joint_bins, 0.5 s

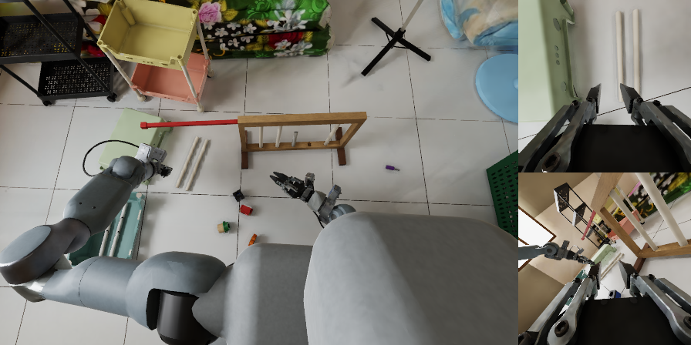R joints -63 64 -18 71 59 13 -39, 360 72 177, 49 87 -5, 62 -39 -68, 33. L joints 55 -17 16 -79 -60 28 11, 387 506 106, 33 -7 -94, -30 -95 -3, 34. Camera 75 114 1201, 28 1 -96, 6 -100 0

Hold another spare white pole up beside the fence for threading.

128 137 127 124 133 126 126 85 125 109 127 128 128 122 113 85
